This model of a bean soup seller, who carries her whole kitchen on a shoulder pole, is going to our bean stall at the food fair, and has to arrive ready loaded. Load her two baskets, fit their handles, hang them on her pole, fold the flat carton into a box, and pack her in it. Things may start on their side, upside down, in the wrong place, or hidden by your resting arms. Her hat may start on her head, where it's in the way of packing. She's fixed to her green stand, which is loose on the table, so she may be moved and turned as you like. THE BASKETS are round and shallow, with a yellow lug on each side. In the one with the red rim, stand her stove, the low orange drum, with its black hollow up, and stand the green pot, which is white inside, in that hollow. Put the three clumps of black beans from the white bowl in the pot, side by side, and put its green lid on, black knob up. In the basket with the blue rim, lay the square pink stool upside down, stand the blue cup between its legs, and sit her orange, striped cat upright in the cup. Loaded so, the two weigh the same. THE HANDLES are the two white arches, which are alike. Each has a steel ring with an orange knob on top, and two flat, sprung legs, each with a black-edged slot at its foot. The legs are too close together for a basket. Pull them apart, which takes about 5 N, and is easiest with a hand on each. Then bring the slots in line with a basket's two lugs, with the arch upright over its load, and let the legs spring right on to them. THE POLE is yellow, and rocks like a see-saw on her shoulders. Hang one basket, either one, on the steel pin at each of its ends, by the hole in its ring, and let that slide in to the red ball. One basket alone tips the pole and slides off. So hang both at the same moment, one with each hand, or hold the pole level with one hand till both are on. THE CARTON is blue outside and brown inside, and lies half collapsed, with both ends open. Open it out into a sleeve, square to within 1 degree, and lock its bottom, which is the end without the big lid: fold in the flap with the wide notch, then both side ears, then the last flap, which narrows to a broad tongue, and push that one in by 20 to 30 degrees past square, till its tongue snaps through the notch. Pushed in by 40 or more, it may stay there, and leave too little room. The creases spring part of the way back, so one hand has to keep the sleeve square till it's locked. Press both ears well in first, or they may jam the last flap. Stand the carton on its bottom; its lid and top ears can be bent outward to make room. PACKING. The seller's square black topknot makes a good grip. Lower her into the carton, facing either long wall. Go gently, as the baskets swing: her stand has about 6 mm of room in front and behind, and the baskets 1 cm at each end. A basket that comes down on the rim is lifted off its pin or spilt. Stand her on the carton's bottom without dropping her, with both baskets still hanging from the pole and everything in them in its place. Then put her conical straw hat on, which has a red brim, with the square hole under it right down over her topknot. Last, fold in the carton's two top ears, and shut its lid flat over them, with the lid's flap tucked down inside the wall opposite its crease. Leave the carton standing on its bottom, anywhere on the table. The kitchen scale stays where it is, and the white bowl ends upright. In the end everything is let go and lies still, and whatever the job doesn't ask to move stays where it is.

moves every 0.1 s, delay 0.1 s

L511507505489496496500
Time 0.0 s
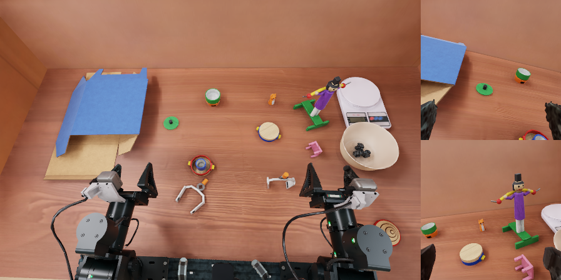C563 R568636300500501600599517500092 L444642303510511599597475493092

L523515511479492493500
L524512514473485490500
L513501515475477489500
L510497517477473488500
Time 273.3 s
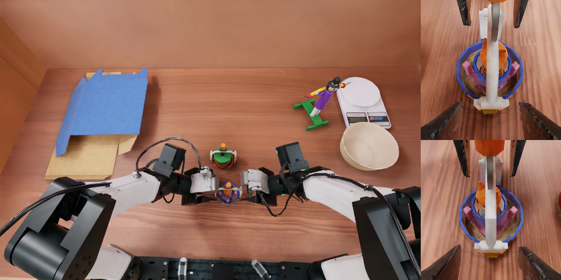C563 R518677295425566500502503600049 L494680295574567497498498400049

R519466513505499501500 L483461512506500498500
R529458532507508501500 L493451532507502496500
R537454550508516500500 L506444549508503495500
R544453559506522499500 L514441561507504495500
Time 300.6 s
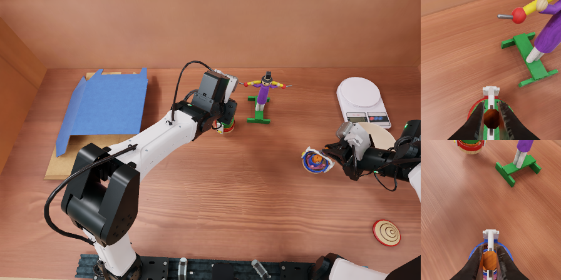C563 R573646318445564554566493575012 L506652358531570564590498457012

R493492540494528508490 L504475550507485498490
R495493541494529508490 L506474548507490498490
R497496543494530507490 L510473538507494499490
R500501545494530506490 L511474528507496499490
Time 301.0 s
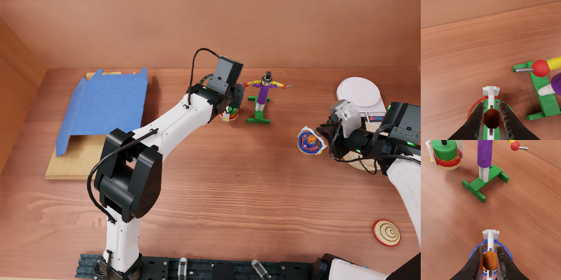C563 R571644333458561567582495557012 L510651371523570567595499469012

R502500548494531505490 L508475520506496499490
R505493552498531503490 L507476515506497499490
R506484555501531501490 L504478511506497499490
R506482554502531501490 L501479509505497499490
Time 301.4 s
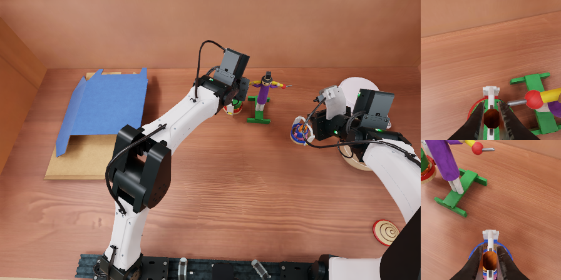C563 R570648345471565570593502536012 L513650375523570568595499470012

R502482552503525500490 L500479508505498499490
R499481551504519500490 L500479508505498499490
R494478548505512499490 L500480508506498499490
R489477544505508499490 L500479508506498499490
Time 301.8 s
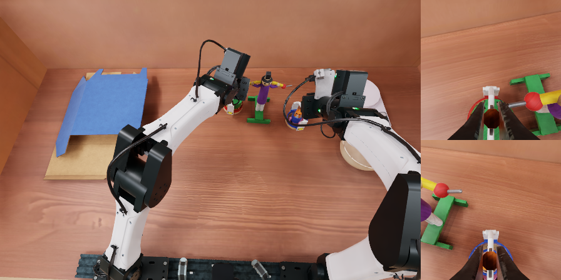C563 R569649362488567573599503513013 L513650376522570568595499470012

R487477533504505499490 L500480508505498499490
R487479524504503499490 L500480508505498499490
R491479517505502499490 L500480508506498499490
R493480514505502499490 L500480508506498499490
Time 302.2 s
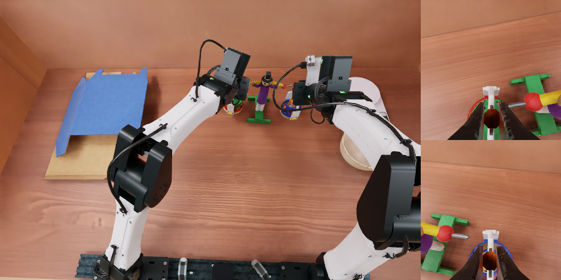C563 R565647370491567574600503509013 L513650376522570568595499470012

R496481511504502499490 L500480507505498499490
R497482510504501499490 L500480507505498499490
R499482509504501499490 L500480507506498499490
R499482509505501499490 L500480508506498499490
